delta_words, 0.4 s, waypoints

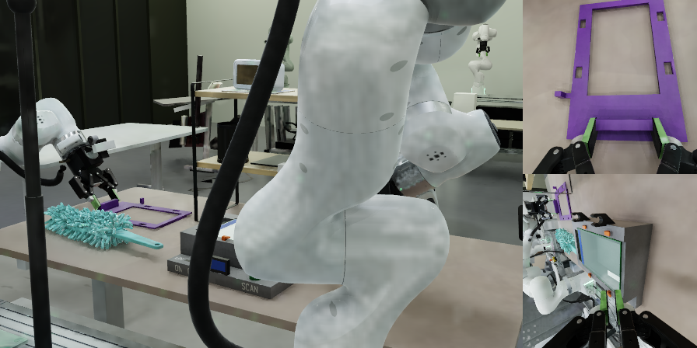R 122 326 1062, -73 56 39, 50 83 -26, 13. L -430 439 1568, 55 78 -30, -48 0 -88, 71. Camera 458, 0 22 98, 100 0 0

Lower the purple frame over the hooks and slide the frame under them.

R tipaway 0 open 1 L left 7 up 67 near 12 tipaway 0 close 40
